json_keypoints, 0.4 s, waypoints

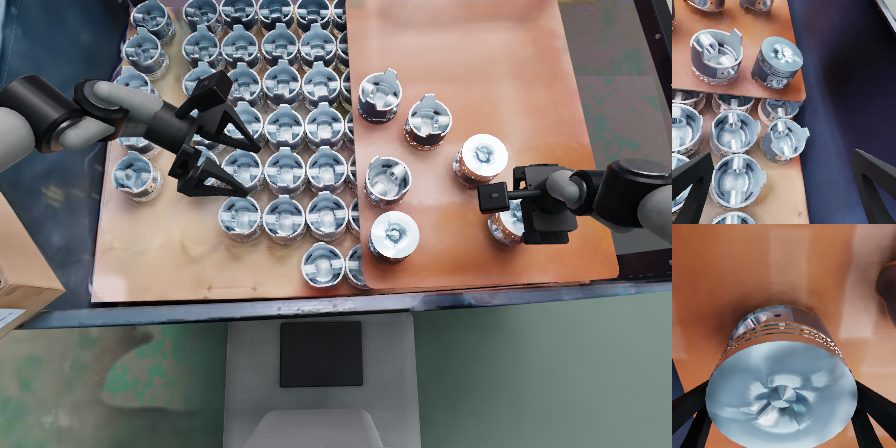R 331 -361 161, -5 -1 -100, 100 0 -5, 83. L 378 93 278, -31 -81 -50, -90 9 42, 89. Camera 168 -23 810, 23 -2 -97, -2 -100 2
{"right": {"points": [337.2, -359.5, 281.2, 279.9, -360.5, 163.8, 382.7, -360.9, 158.8]}, "left": {"points": [416.1, 189.4, 338.4, 329.5, 97.4, 301.1, 427.5, 88.0, 255.0]}}

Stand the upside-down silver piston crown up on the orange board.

{"right": {"points": [337.4, -359.6, 281.2, 276.7, -360.5, 164.0, 386.6, -361.1, 158.7]}, "left": {"points": [416.1, 189.2, 338.5, 329.1, 97.2, 301.4, 427.8, 87.7, 255.0]}}
